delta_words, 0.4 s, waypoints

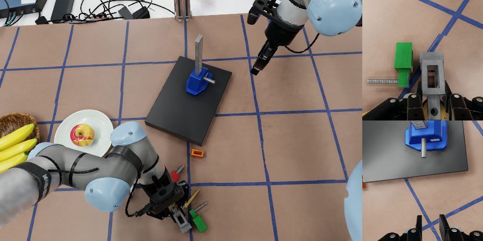R 189 627 448, -27 95 -15, 46 26 85, 26. L -51 776 52, 33 79 -51, -84 0 -54, 27. Camera 808, -5 91 41, 100 5 0

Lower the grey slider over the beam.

R right 0 close 1 L up 37 away 2 tipaway 0 close 27
